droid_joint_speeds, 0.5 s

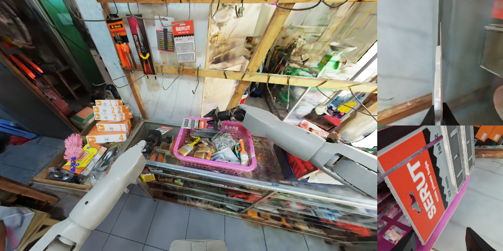R joints -57 -40 68 79 22 29 27, 723 -45 161, 33 79 -52, 28 44 85, 43. L joints 12 40 -27 -100 -50 20 31, 678 261 84, 87 -10 -48, -47 7 -88, 6. Torso joints -41. Base. Head 0 46. Camera 158 61 679, 70 1 -71, 0 -100 -1

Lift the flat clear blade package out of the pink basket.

[0.00, 0.02, 0.01, -0.02, 0.00, 0.01, 0.01, 0.51, 0.11, -0.02, -0.05, 0.07, 0.02, 0.00, 0.26, 0.69, 0.000, 0.000, 0.000, 0.000, 0.00, 0.00]
